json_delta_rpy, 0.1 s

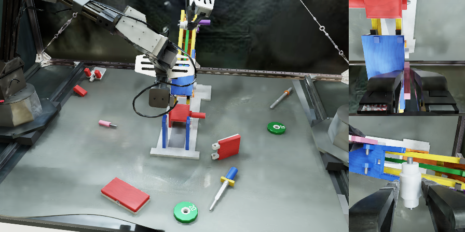R 148 -14 285, 24 36 -90, 94 15 31, 22. L 90 32 156, 72 0 -69, 0 100 0, 8. Camera -745 -87 587, 82 11 -56, 13 -99 0

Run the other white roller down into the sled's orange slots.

{"right": {"position": {"x": 5.8, "y": 2.4, "z": -12.2}, "rotation": {"roll": -0.9, "pitch": 0.4, "yaw": -1.9}, "grip": 0.00}, "left": {"grip": 0.00}}
